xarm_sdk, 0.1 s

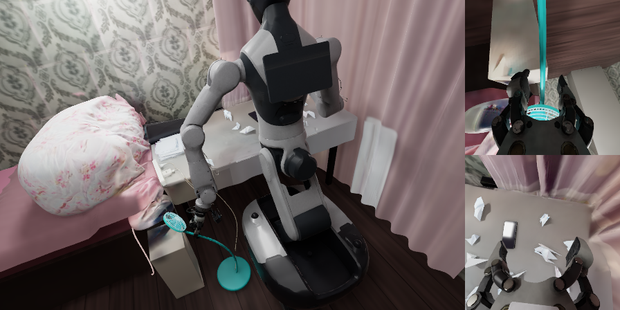R 454 -249 234, 80 10 -59, 14 -99 2, 121. L -139 583 -171, -15 50 -85, -98 3 19, 52. Camera -968 505 915, 76 -18 -62, -34 -93 -14
right.set_servo_cartesian([453.7, -248.9, 233.7, 178.3, -53.6, 9.2])
right.set_gripper_position(850)
left.set_servo_cartesian([-139.0, 583.5, -170.7, 167.7, 29.2, -97.7])
left.set_gripper_position(364)

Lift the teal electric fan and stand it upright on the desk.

left.set_servo_cartesian([-142.3, 600.0, -191.3, 167.7, 29.7, -97.8])
left.set_gripper_position(290)
